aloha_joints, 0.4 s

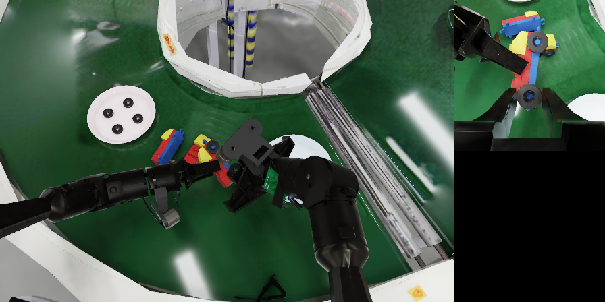R joints 16 103 -88 35 58 -60, 393 -64 177, 26 56 -78, 90 -43 -1, 27. L joints -26 110 -53 47 -50 73, 403 -18 130, 52 -84 -15, -8 -22 97, 31. Camera 168 -115 748, 41 13 -90, 27 -96 -1
[-0.451, 1.915, -0.926, 0.815, -0.873, 1.276, 0.36, 0.283, 1.805, -1.535, 0.607, 1.011, -1.047, 0.31]

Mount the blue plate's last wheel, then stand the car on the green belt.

[-0.451, 1.915, -0.926, 0.815, -0.873, 1.276, 0.00, 0.286, 1.826, -1.525, 0.609, 1.002, -1.049, 0.00]
